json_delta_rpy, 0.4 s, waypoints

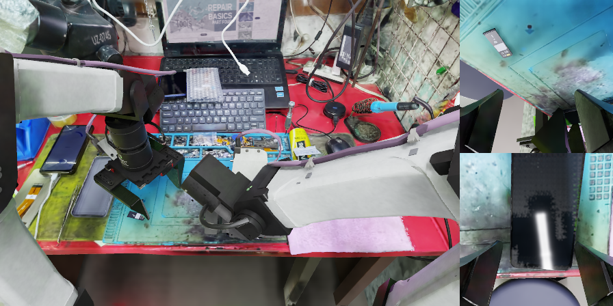R 217 -27 20, 62 -3 -78, -6 -100 0, 86. L 256 140 48, -2 1 -100, 80 -60 -2, 86. Camera -80 2 558, 67 -1 -75, -1 -100 0

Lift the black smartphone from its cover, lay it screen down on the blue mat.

{"right": {"position": {"x": -12.0, "y": -10.6, "z": -2.4}, "rotation": {"roll": -1.5, "pitch": 0.5, "yaw": -1.0}, "grip": 0.92}, "left": {"position": {"x": 10.5, "y": -62.9, "z": 5.7}, "rotation": {"roll": -0.1, "pitch": 0.2, "yaw": -21.0}, "grip": 1.00}}
